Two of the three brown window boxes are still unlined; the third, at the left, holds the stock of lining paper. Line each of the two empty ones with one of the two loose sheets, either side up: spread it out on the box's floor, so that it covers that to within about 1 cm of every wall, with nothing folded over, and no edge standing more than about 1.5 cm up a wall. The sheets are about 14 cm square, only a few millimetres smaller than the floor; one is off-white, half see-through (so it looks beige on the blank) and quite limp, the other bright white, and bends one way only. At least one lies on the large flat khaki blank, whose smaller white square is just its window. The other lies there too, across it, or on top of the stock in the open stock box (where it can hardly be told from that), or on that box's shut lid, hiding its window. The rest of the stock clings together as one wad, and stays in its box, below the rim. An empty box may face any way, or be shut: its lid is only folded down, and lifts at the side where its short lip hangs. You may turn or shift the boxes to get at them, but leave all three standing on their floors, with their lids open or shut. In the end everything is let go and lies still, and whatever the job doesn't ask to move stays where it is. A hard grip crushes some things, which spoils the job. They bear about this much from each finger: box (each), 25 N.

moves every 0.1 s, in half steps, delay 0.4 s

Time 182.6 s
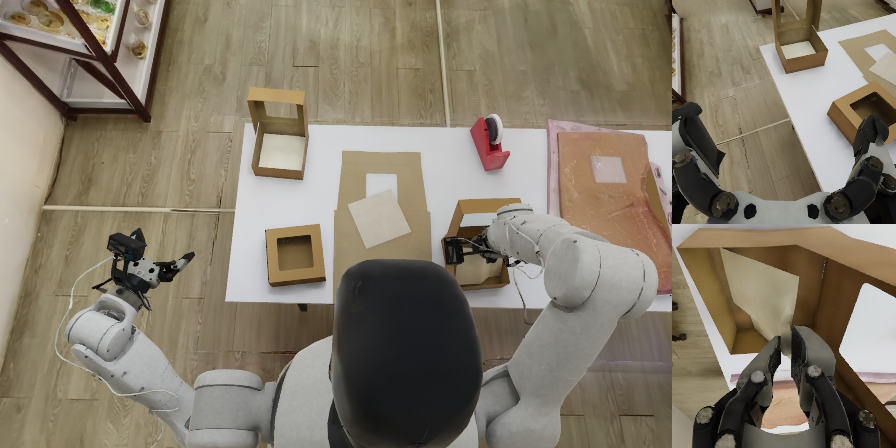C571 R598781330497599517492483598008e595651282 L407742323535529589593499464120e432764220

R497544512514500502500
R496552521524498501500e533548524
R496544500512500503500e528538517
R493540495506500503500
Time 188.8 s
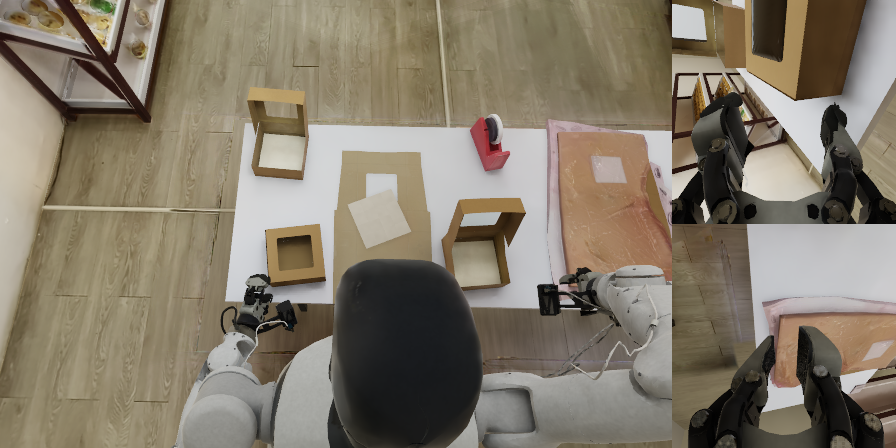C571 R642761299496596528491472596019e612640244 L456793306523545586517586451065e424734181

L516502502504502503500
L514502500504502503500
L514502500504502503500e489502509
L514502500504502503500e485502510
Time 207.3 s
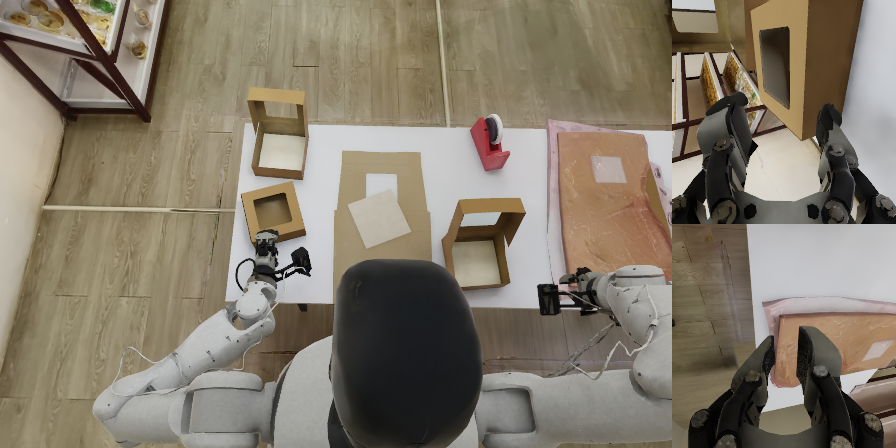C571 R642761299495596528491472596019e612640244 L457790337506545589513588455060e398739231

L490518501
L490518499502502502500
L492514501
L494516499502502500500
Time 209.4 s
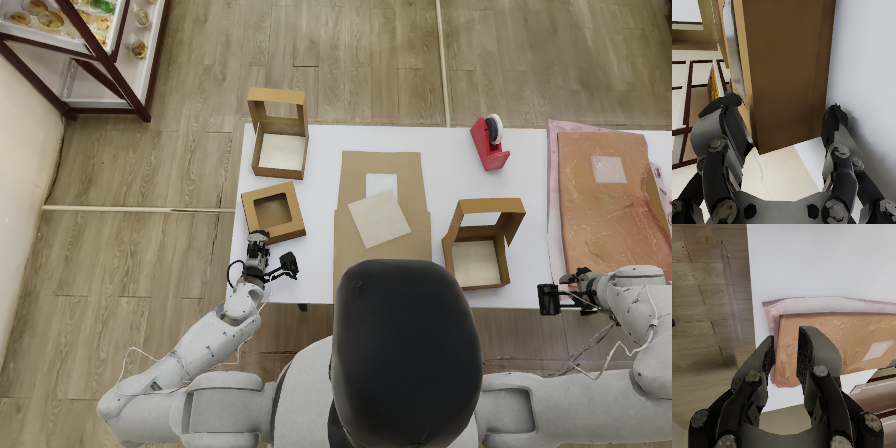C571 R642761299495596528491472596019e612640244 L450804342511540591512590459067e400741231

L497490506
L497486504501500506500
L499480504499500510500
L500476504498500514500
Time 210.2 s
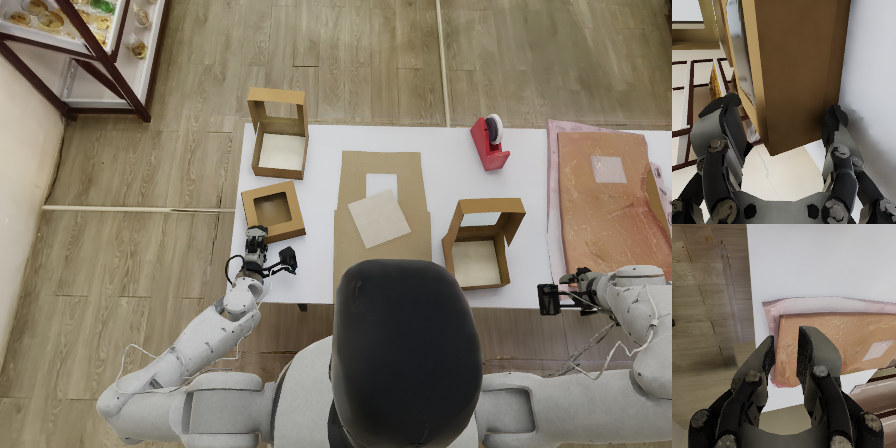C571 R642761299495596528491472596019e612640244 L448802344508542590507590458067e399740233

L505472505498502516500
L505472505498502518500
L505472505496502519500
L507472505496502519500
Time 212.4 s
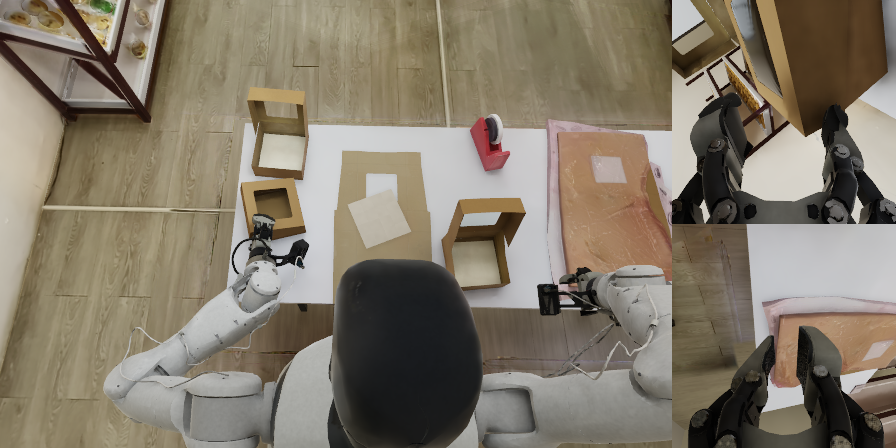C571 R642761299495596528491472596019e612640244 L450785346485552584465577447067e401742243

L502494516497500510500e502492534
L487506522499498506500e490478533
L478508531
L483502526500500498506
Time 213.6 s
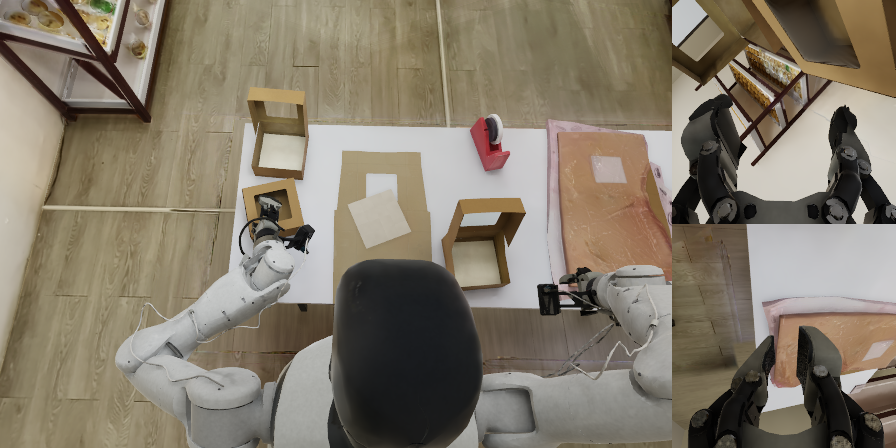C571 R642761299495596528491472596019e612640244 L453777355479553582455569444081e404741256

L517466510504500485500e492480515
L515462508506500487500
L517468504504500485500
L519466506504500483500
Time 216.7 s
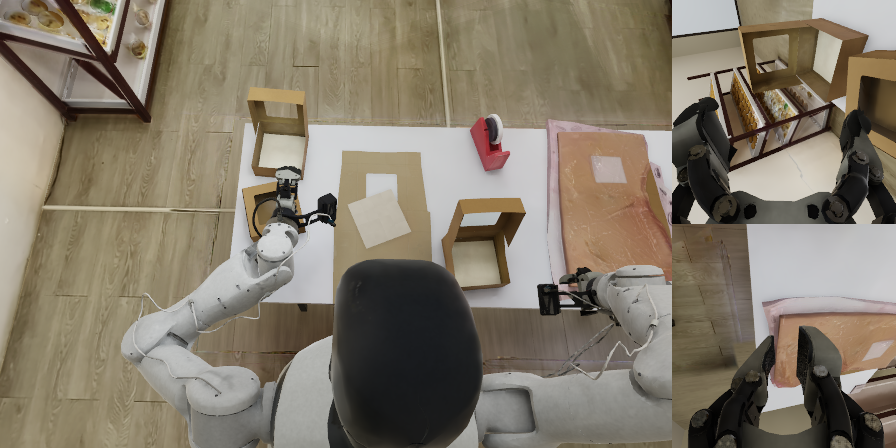C571 R642761299495596528491472596019e612640244 L475752363507543590498590457099e407740263

L514506498500504498500e499496504
L526510495500506496500e497492508
L535514492500508496500e497486512
L545520488500510496500e496482519
L551526486500512496500e496478521
L552532481499514494500e495474523
L550538478499514494500e495470523
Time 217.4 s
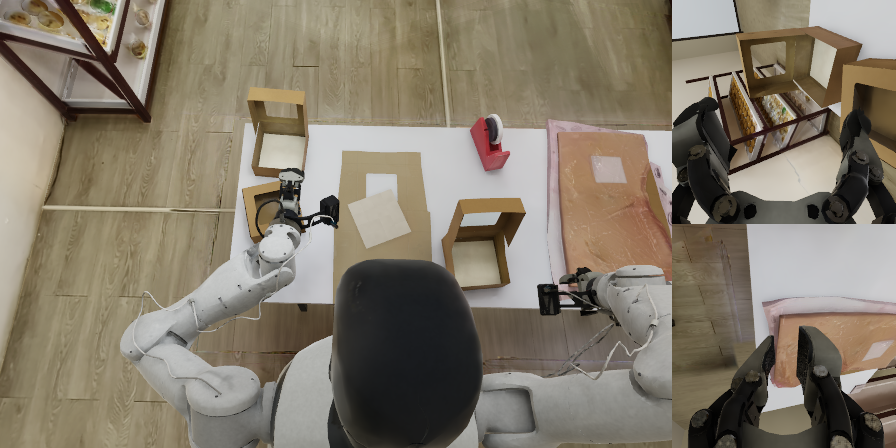C571 R642761299495596528491472596019e612640244 L478754362510543589500590456099e407739264

L543544475500512496500e495468525
L537548471498512496500e495466525
L527554471498510496500e493462523
L510556470498508496500e493458521
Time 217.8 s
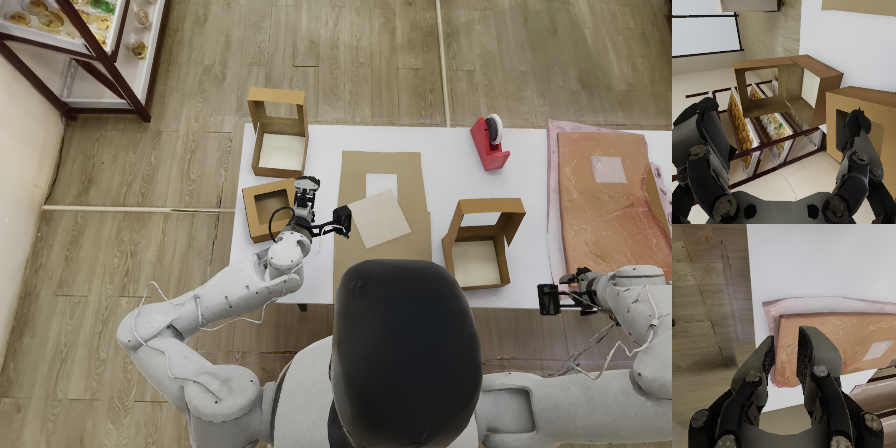C571 R642761299495596528491472596019e612640244 L489760358521543588501590456099e406734269

L496560468498508498500e490456519
L480558472498504498500e490454517
L467556474e490454515
L453552476498500500500e489454511
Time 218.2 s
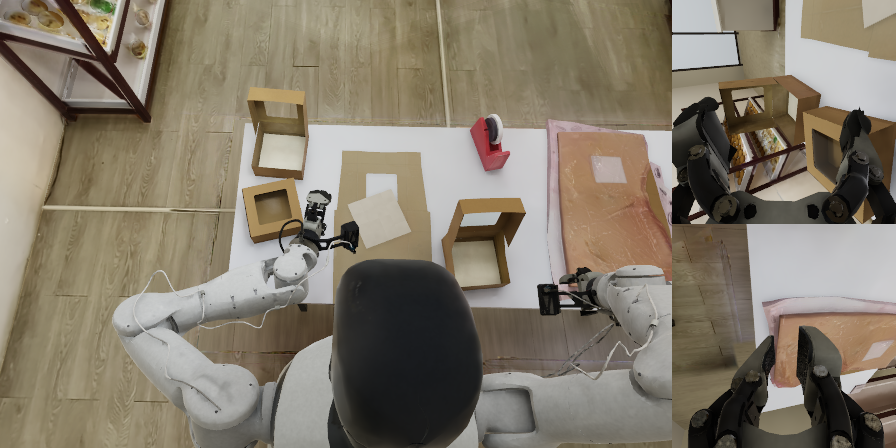C571 R642761299495596528491472596019e612640244 L495770353528543586502589455099e405728272

L439548477498498500500e489454507
L429542481500496502500e488456503
L423536483502494502500e490458503
L417530484502492502500e490460501
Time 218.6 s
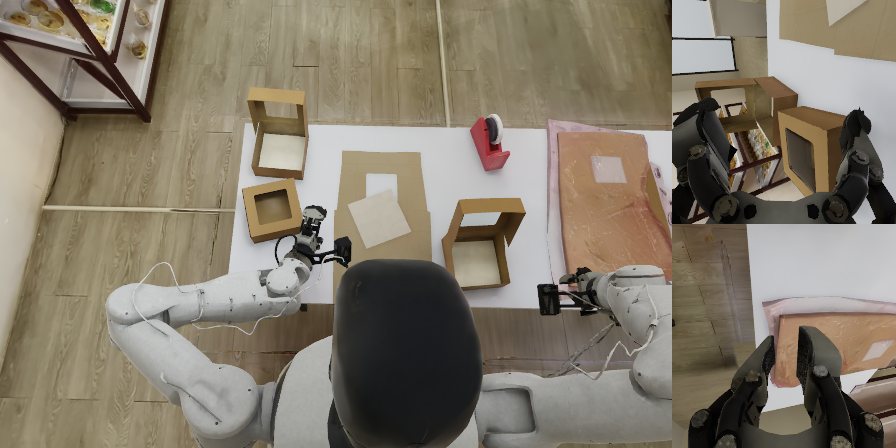C571 R642761299495596528491472596019e612640244 L490781347531543584504588453099e403719275

L416522486502492502500e490462497
L418514488504492501500e491464495
L420508490504492503500e491468495
L428506489504494503500e493472495
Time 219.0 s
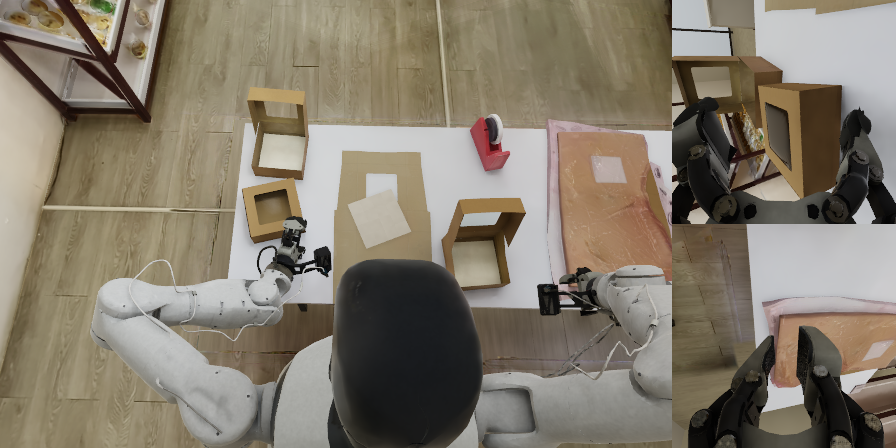C571 R642761299495596528491472596019e612640244 L476789343529543586507588454099e401710276

L437502492504494501500e493476495
L449500492502494502500e495482495
L463498494e496486497
L479498496502498502500e498492498
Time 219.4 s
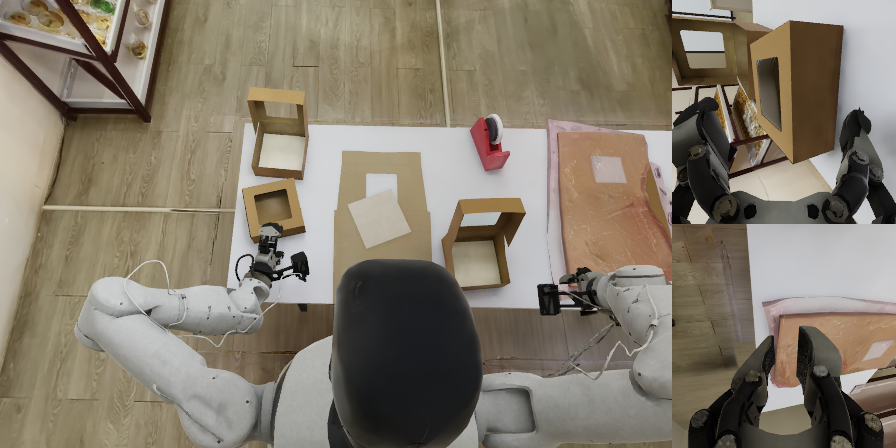C571 R642761299495596528491472596019e612640244 L460792340523540588509590457099e399704275

L490498499e500498500
hold
hold
hold
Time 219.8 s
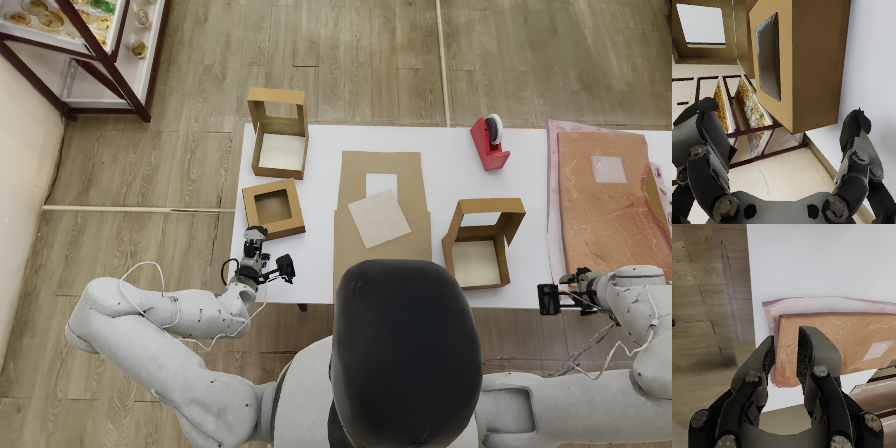C571 R642761299495596528491472596019e612640244 L451792339520539590510591459099e398700274

hold
L499510506500500500495
L499520512500500500495
L499526512500500500490e497530492
L499528512500500500490e492536485
L496528513500498498490
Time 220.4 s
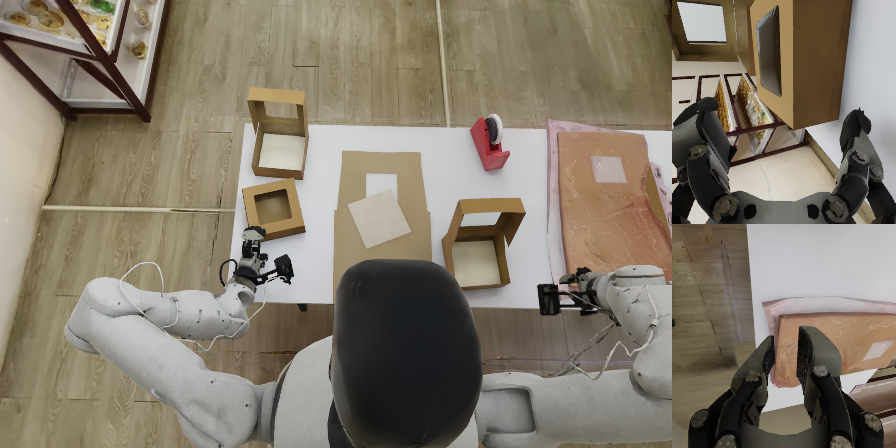C571 R642761299495596528491472596019e612640244 L450792339519538590510591459098e398701274

L497528512500498498490
L499526512500500500490
L499526512498502500490e496530486
L499516508500500500490e489526475
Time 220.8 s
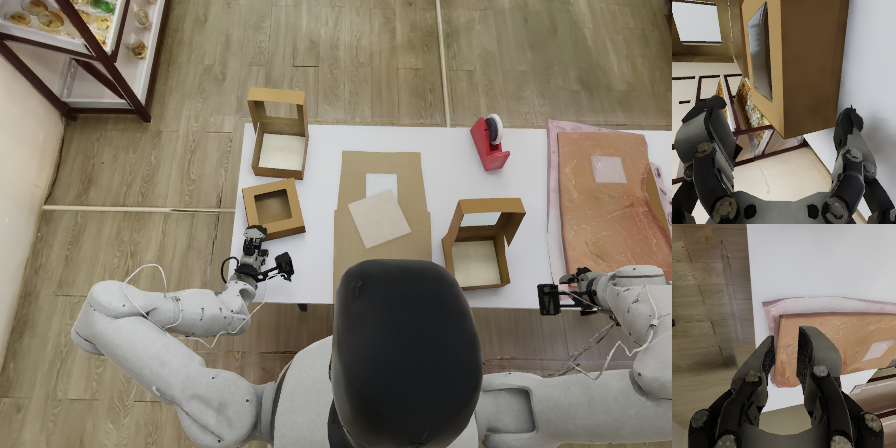C571 R642761299495596528491472596019e612640244 L450797342519538590510591460087e398705274

L493510507500498500490
L497512508498500500494
L497508508
L501504508e494514487
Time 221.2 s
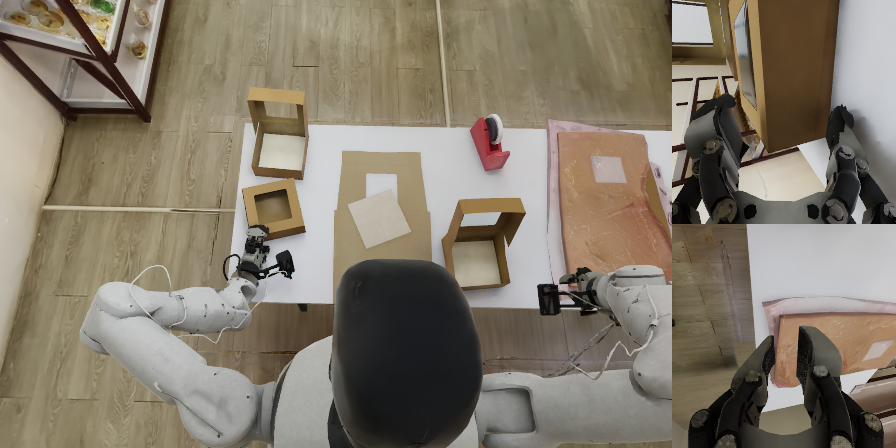C571 R642761299495596528491472596019e612640244 L450801345520538590510591460074e399710274

L501504508e492514483
L495502507
L497502506
L497502510
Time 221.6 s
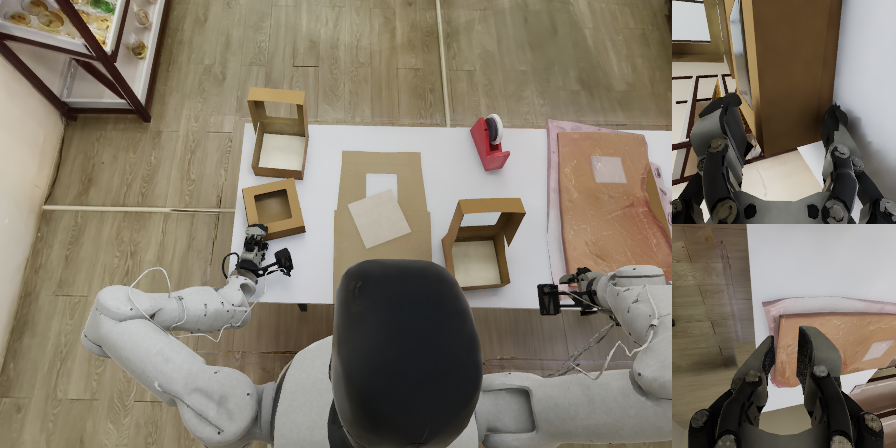C571 R642761299495596528491472596019e612640244 L449803346520538590509591459066e398712273

L499500508
L500500504500500500495e497508488
L502500502500500500495e495508489
L498502498500498498490
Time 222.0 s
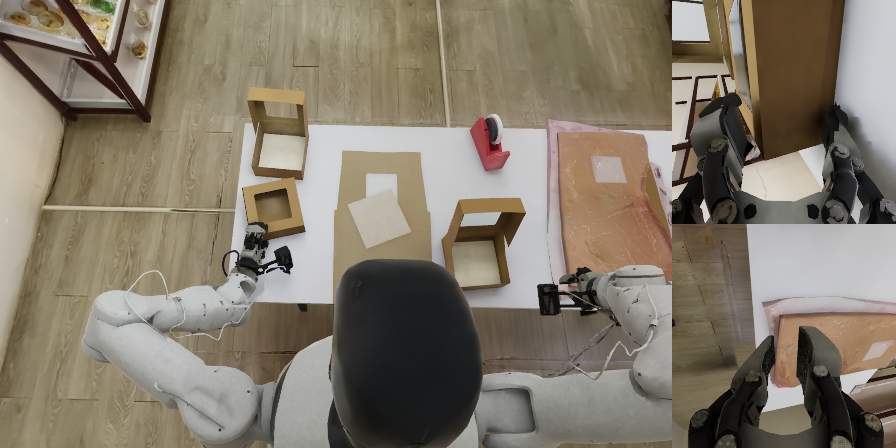C571 R642761299495596528491472596019e612640244 L449803348520538590510591459066e397713271

L500502498500500500490
L500502498500500500490
L500502498500500500490
L500502498500500500495
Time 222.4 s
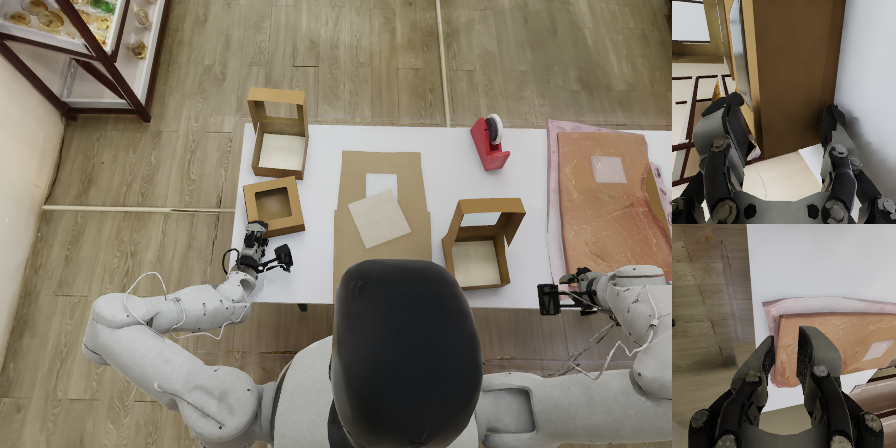C571 R642761299495596528491472596019e612640244 L449803349520538590510591459061e397714270

L500502498500500500495
L500502500498500500495
L500502500498500500505
hold
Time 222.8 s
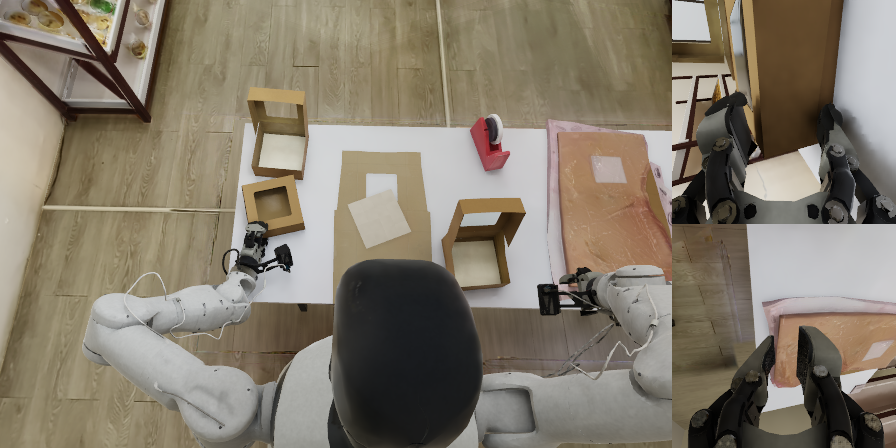C571 R642761299495596528491472596019e612640244 L449803349520538590510591460058e397714270

hold
hold
hold
hold
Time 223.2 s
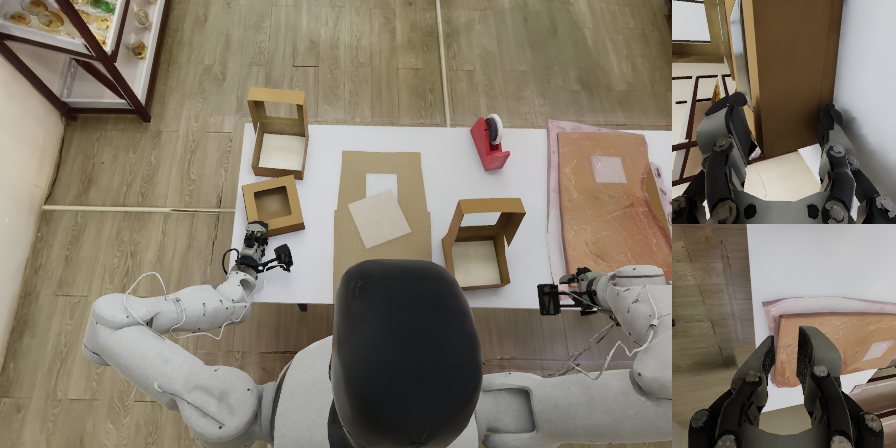C571 R642761299495596528491472596019e612640244 L449803349520538590510591460058e397714269

hold
L498492498497500508500
L496484499496500519500
L500476498496500521500
L504472500496500519500
L504470501496502519500
L506470501496502519500
L506470503496500519500
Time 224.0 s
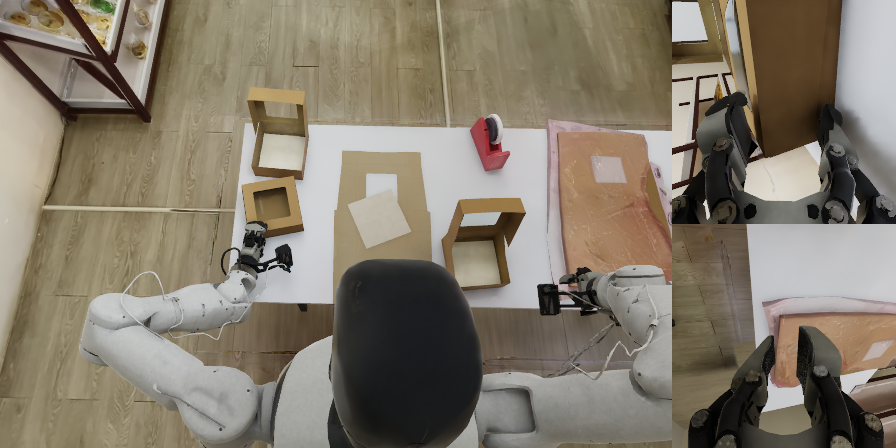C571 R642761299495596528491472596019e612640244 L447802349515542589502590457058e396712269

L508470503496500519500
L508478503499502510500
L508488503
L504496501
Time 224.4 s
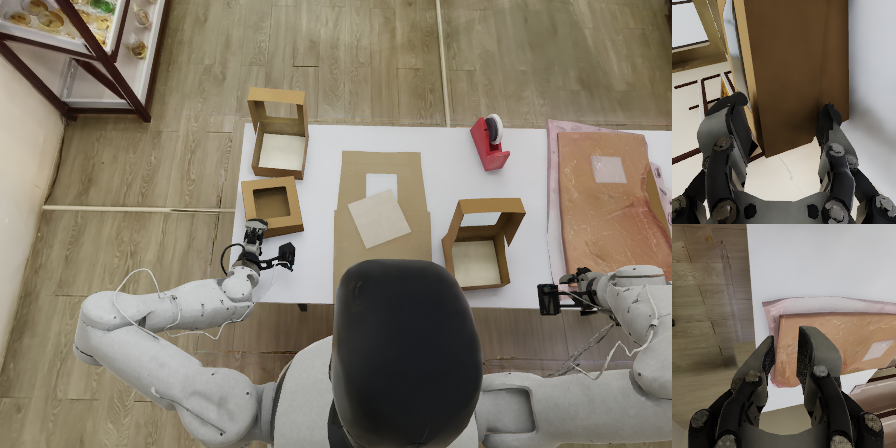C571 R642761299495596528491472596019e612640244 L447797348508547588488588454057e396708270

L504496501
L504496501
L504496501
L504496501
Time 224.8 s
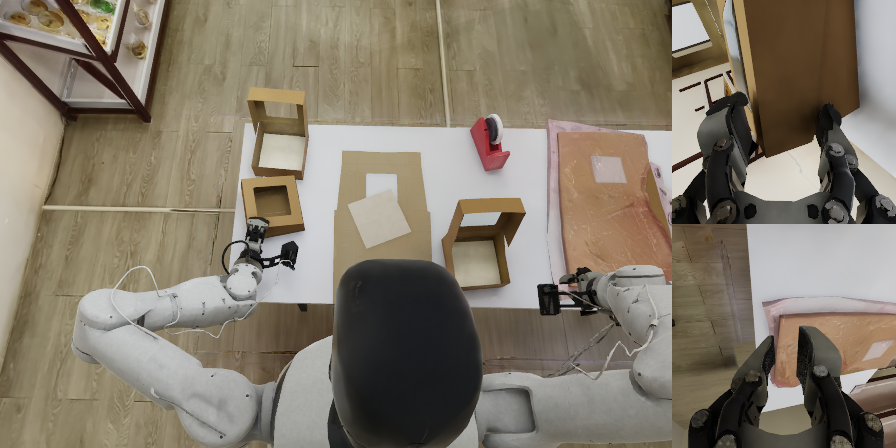C571 R642761299495596528491472596019e612640244 L448795349505549587482586452057e396706270

L502496502
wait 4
L502486500498500514500
L504472501493500529500
L515462504492502531500
L517460504492502531500
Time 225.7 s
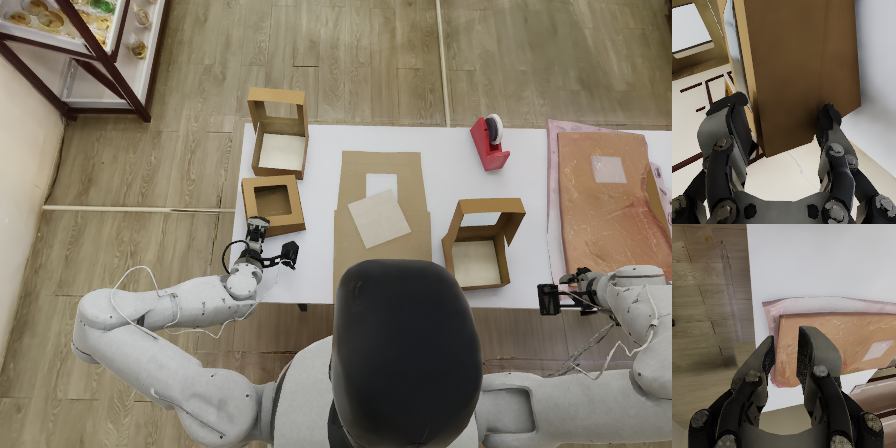C571 R642761299495596528491472596019e612640244 L448794349506549587482586453057e396706270

L517460504494500533500
L521460504494502533500
L525462505494502531500
L525462507494502533500
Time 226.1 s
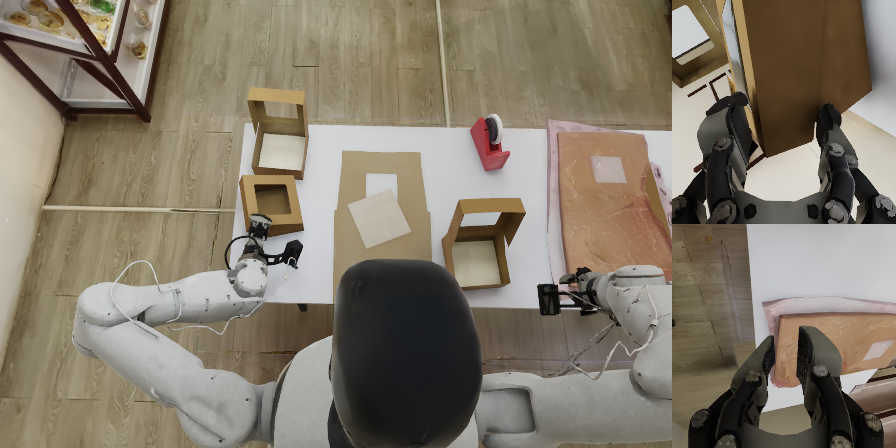C571 R642761299495596528491472596019e612640244 L448789349495553585466579448057e397703273

L527464509492502533500
L529466508492502533500
L531466510494502533500
L531468510494502533505
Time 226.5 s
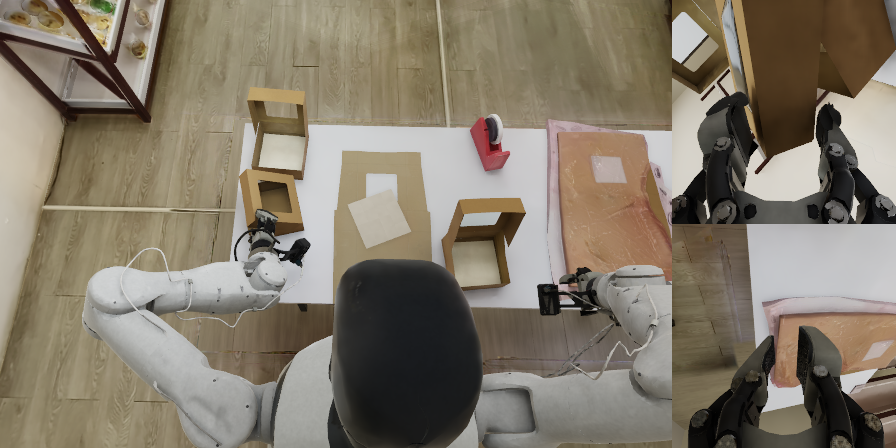C571 R642761299495596528491472596019e612640244 L451782349481555581448565444056e403700281

L531472510494502533500e615416570
L532472512494502533500e649386568
L528464519497504539500
L531466520497502539500
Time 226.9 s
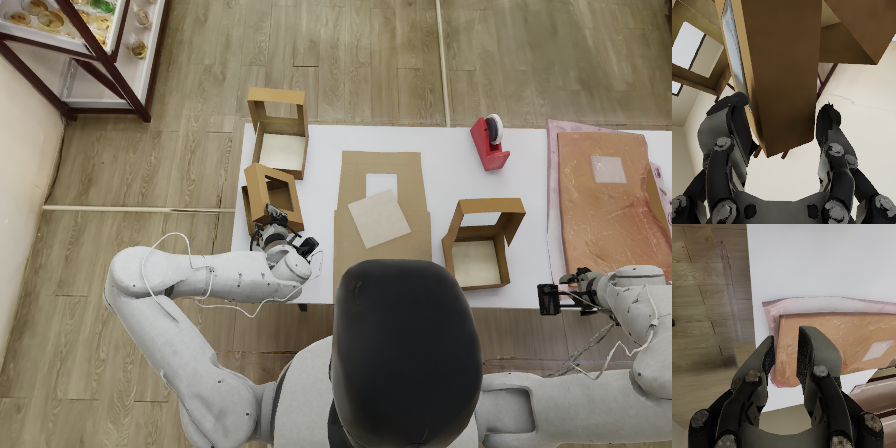C571 R642761299495596528491472596019e612640244 L456775350468554578434547441056e414696290

L534476516494502537500e633454514
L536476516496502535505e627466502
L536478516496502535500
L538482515494502535500
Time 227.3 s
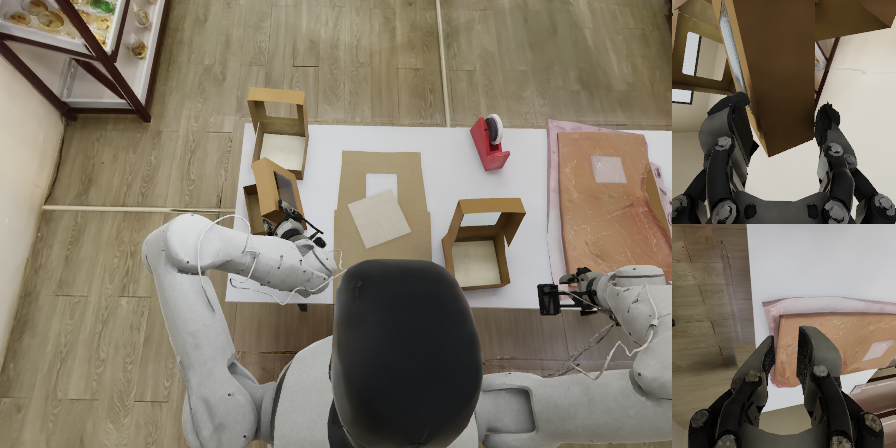C571 R642761299495596528491472596019e612640244 L463771351456550575425526439055e439681301

L536488514494502533500e601500486
L532490512497502527500e593500483
L526492511499500522500
L513494508499500512500
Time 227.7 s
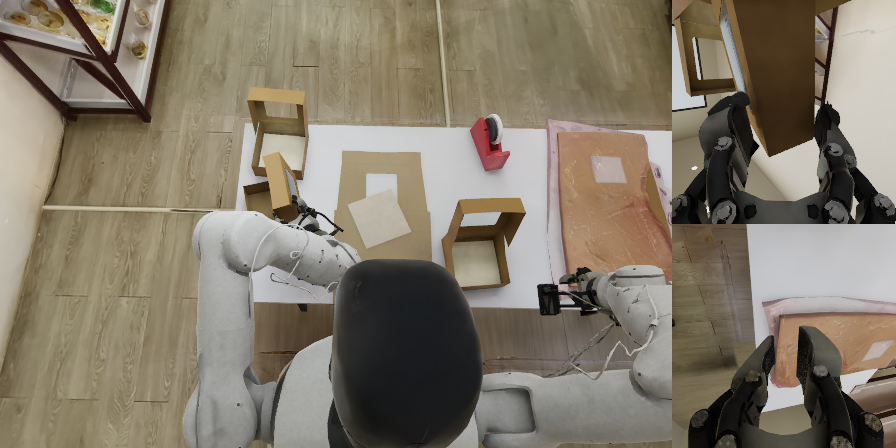C571 R642761299495596528491472596019e612640244 L470767353445541573421503439054e462676302

L511500505499500508500e548498482
L510502503497500510500e558498477
L515492508500502514505
L511494507499500512505
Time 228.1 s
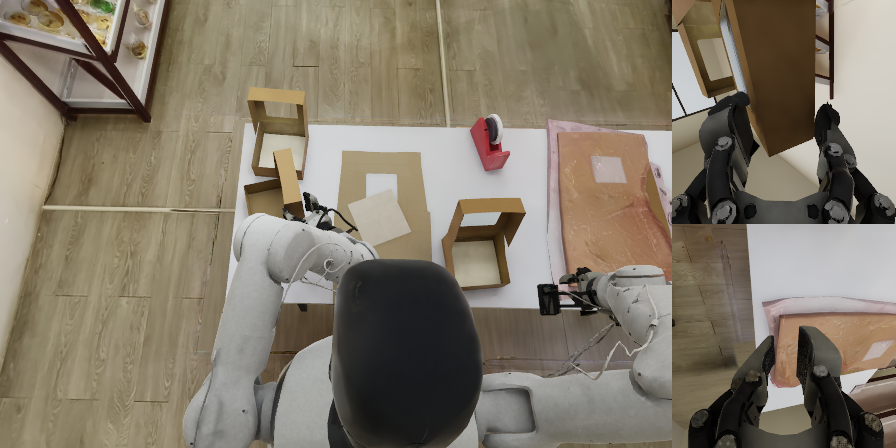C571 R642761299495596528491472596019e612640244 L475765355439533572422487439054e478676299

L513500504497500510500
L512502503497500510506
L508502503499500508500e529506488
L504502501e521502489
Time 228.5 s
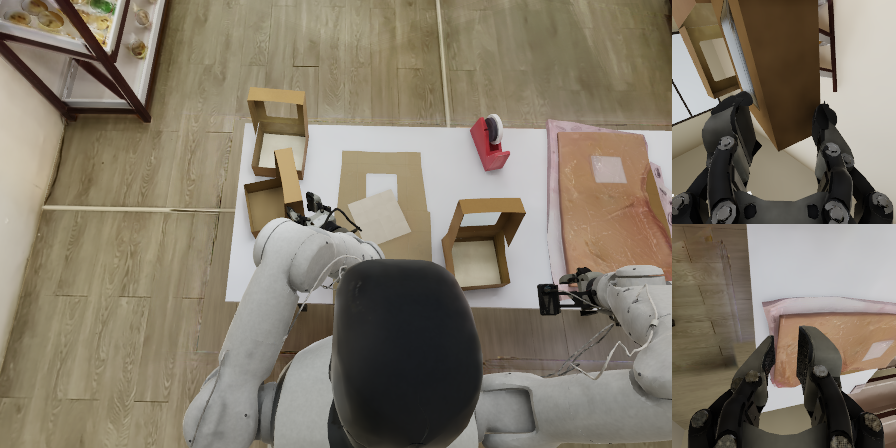C571 R642761299495596528491472596019e612640244 L477765355436529571423481439049e486677296

hold
hold
hold
hold
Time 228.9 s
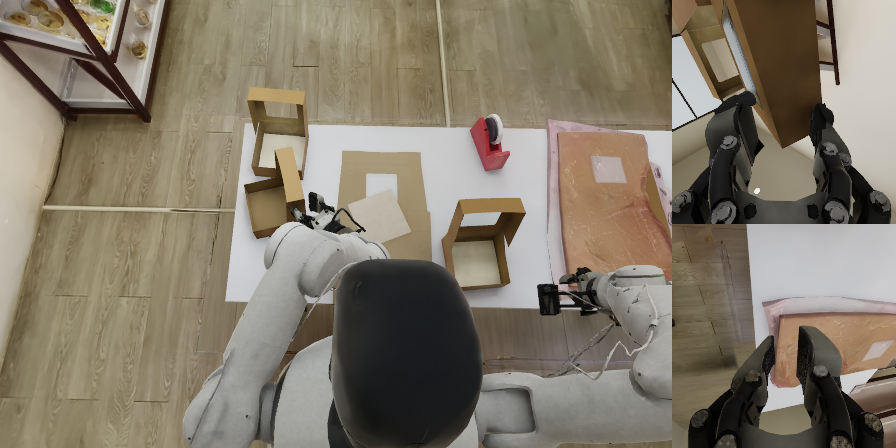C571 R642761299495596528491472596020e612640244 L480766356435526571424475440045e490679295

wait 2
L494502501501498492524
L490504501504496483524
L488506501504496479540
L490506501502496480528
L487504512502496482528
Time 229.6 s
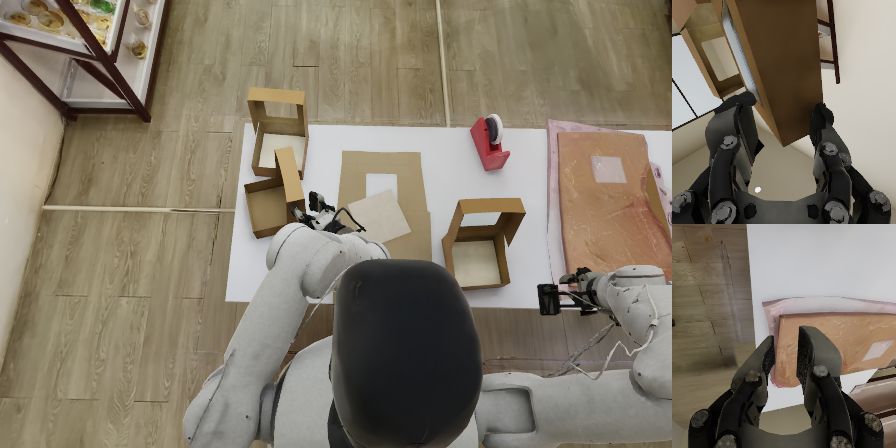C571 R642761299495596528491472596020e612640244 L479765356435527571424476439048e490679295

L489502522504498483515
L488498534504500485508
L489496542503500488500
L500492536501498494500
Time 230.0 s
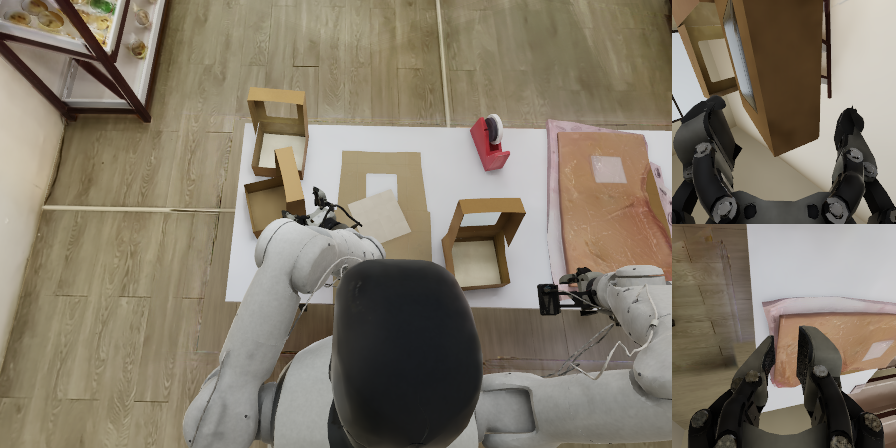C571 R642761299495596528491472596020e612640244 L477766357437533570423488437093e486676296

L515492524502498498500
L530494512
L535498506e502510504
L537498506e500512504
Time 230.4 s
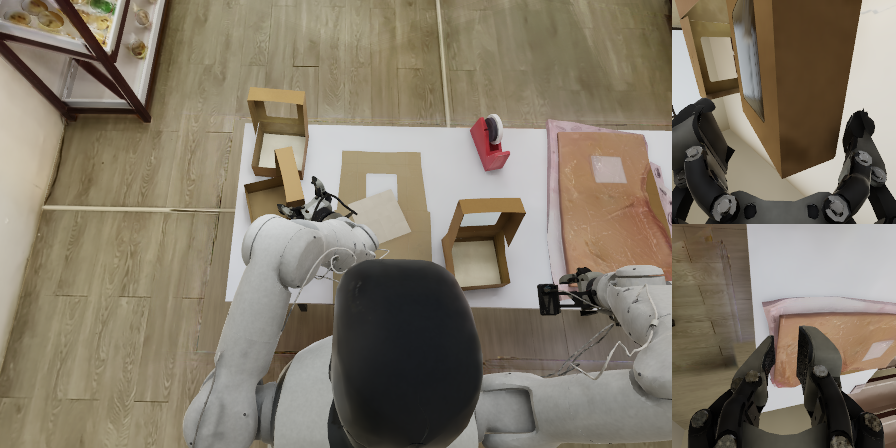C571 R642761299495596528491472596020e612640244 L475765364440537571423496436104e481675297

L533500506
L533498504
L530498500
L520502500
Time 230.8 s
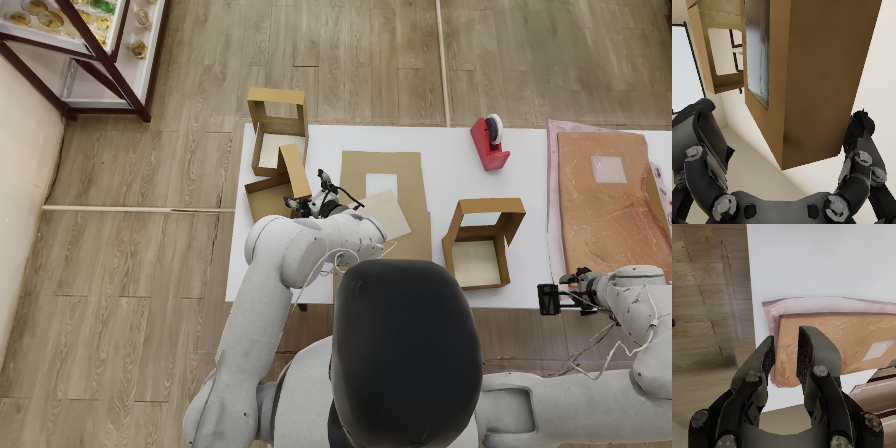C571 R642761299495596528491472596020e612640244 L480763367440537571423497436104e482676297

L507504491
L502504486
L502502484
L502500486
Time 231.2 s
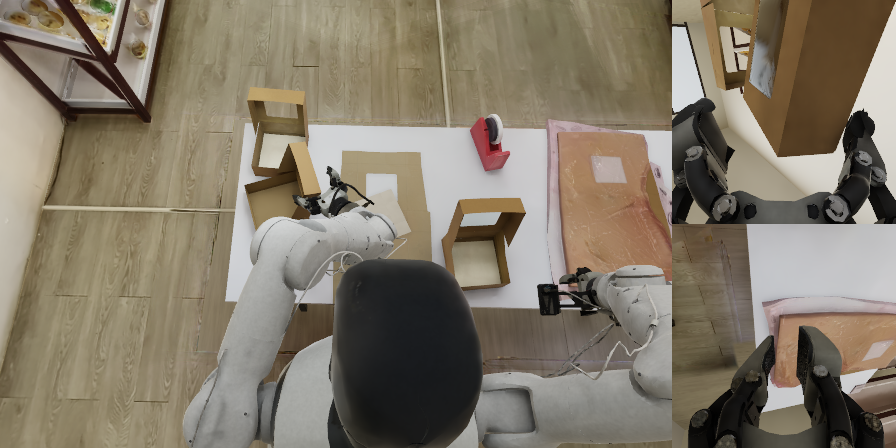C571 R642761299495596528491472596020e612640244 L486762368440537571423497436104e484677297

L502500484
L502502484
L503502488
L503502494
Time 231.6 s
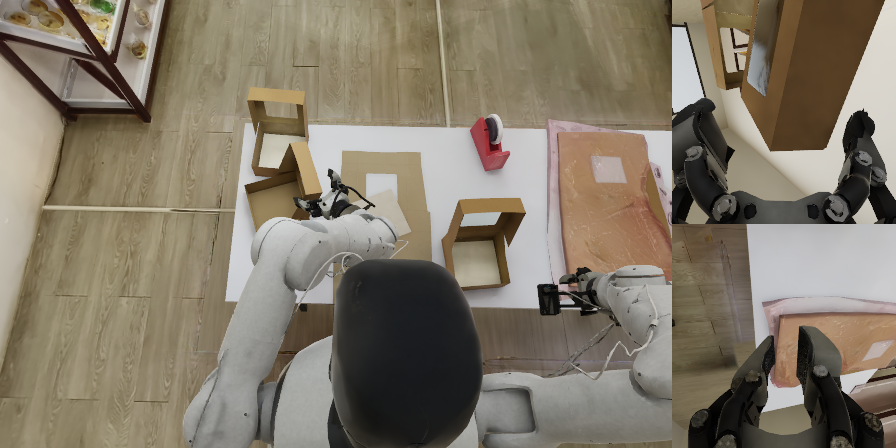C571 R642761299495596528491472596020e612640244 L486762366440537570423497436104e484677297

L501500496
hold
hold
hold
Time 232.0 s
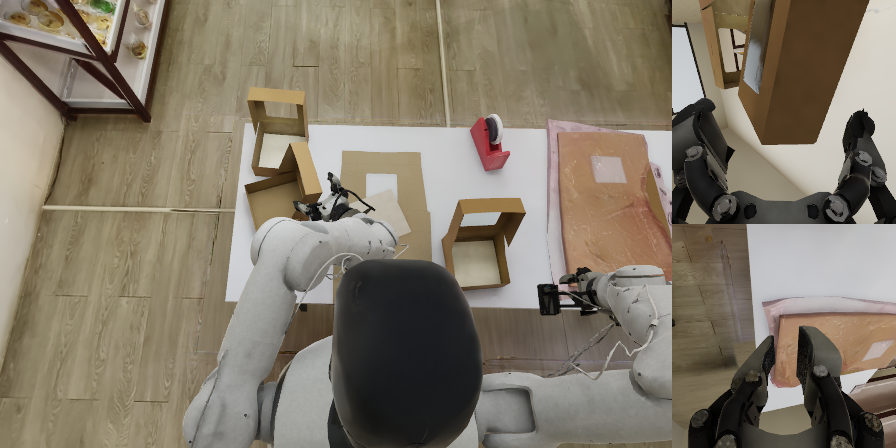C571 R642761299495596528491472596020e612640244 L486762364440537570423497436104e485676296

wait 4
L513502472503500488500
L523502445505500477500
L523502445504502479500
L526508452498504480494
L531516454493504477494
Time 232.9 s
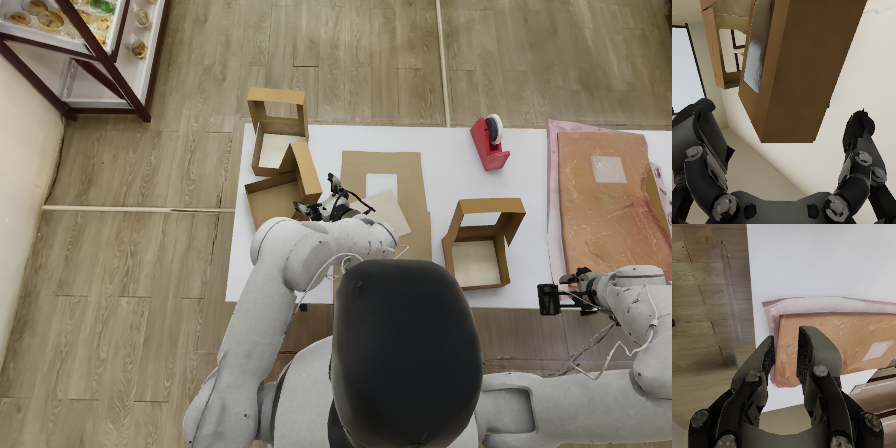C571 R642761299495596528491472596020e612640244 L487762363440538571423499436104e484675296

L535532472483508476488
L535542492473512479488e473494507
L532546502470512482488e465504512
L533546504472512483488
